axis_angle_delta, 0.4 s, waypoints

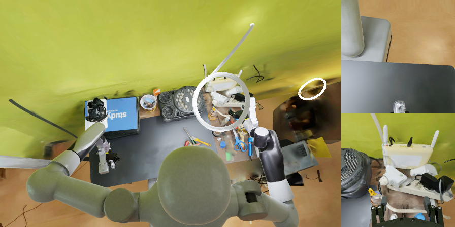R 458 -332 212, 81 14 -57, 16 -99 -2, 69. L 224 383 71, -42 -8 -91, -21 98 1, 19. Camera 33 40 1360, 34 0 -94, -6 -100 -2

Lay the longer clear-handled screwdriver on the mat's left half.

right position: 0.0 0.0 0.1
left position: -0.3 3.0 -1.5; rotation: -0.04 -0.01 -1.00 6.7; gripper: 0.0
